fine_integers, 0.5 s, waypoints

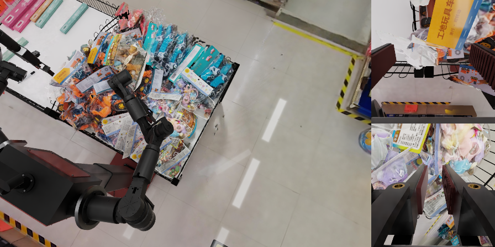R 422 -172 271, -6 -48 -87, 47 -79 40, 18. L 367 472 425, -2 1 -100, 1 -100 -1, 86. Camera 247 -508 1485, 21 12 -97, 47 -88 -1
42214,-17192,27115,25824,6257,-2428,1829,36687,47225,42524,-31267,-150,303,8560

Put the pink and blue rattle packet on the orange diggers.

41579,-21066,20828,25459,6302,-2602,1750,36694,47426,42630,-31261,-144,312,8560
